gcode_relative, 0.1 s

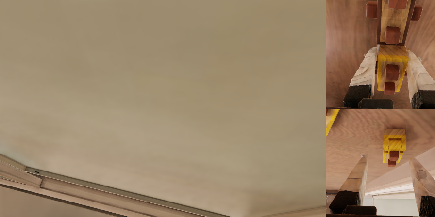R 279 -559 64, 15 -48 -87, 95 30 0, 49. L 29 -53 55, 0 -1 -100, 5 -100 1, 31. Camera 521 97 952, -45 -9 -89, -19 98 0

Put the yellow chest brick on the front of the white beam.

T1 G91 G1 X0.0 Y0.0 Z0.0 A0.0 B0.0 C0.0 S49.9
T2 G91 G1 X1.2 Y0.6 Z0.9 A0.0 B0.0 C0.0 S0.0
